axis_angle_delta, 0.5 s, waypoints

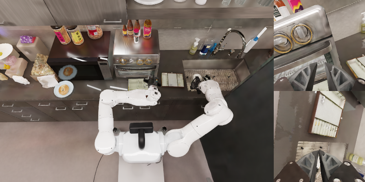R 519 -464 133, 58 12 -81, 79 17 59, 0. L 551 -106 236, 96 -6 -29, -15 -93 -34, 14. Camera -128 20 1253, 47 0 -88, -1 -100 -1

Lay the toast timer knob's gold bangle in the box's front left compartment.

right position: 0.0 0.0 0.0; rotation: -0.68 0.73 0.04 0.1
left position: 5.3 -0.1 3.5; rotation: 0.39 -0.91 0.15 15.5; gripper: 1.4
